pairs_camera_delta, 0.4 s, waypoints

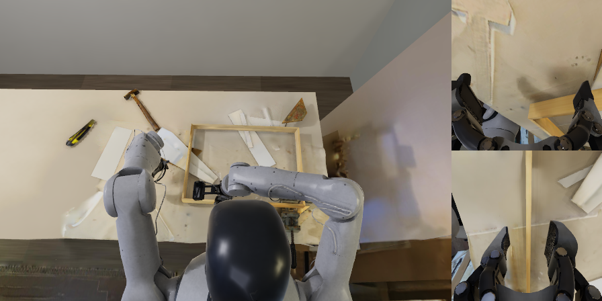R -38 193 1086, -36 40 84, 5 -89 45, 49. L -306 122 1159, -10 56 83, 60 -63 49, 121. Camera 1161, -1 -44 -90

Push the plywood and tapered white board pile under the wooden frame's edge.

done
